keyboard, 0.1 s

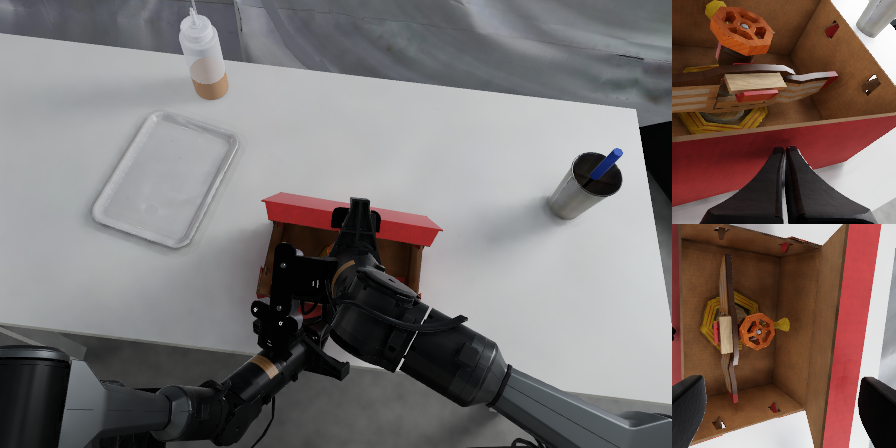R 39 600 227, -5 83 55, 8 -54 84, 86. L 24 768 187, 62 47 63, 79 -38 -49, 0. Camera 851, 4 91 41, 100 -5 0

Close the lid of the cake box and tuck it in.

R> x1
